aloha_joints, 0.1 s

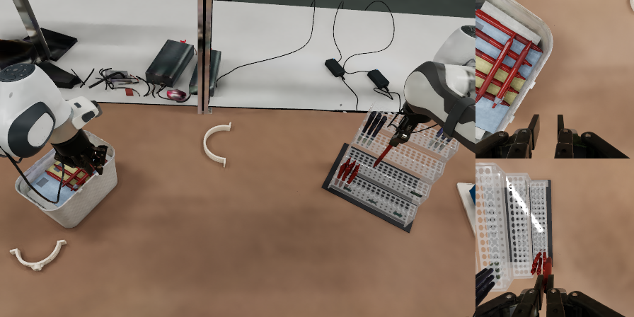R joints -6 4 5 -105 2 108 121, 580 -522 346, -1 3 -100, -85 53 3, 8. L joints 1 7 -24 -119 -10 129 -14, 535 287 240, 1 -20 -98, -2 -98 20, 25. Camera -10 -6 1097, 57 -9 -82, -3 -100 9
[0.022, 0.119, -0.418, -2.083, -0.166, 2.250, -0.243, 0.28, -0.100, 0.076, 0.081, -1.829, 0.032, 1.892, 2.107, 0.10]

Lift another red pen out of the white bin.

[0.033, 0.105, -0.406, -2.084, -0.067, 2.212, -0.115, 0.28, -0.099, 0.194, 0.075, -1.784, -0.019, 1.972, 2.110, 0.00]
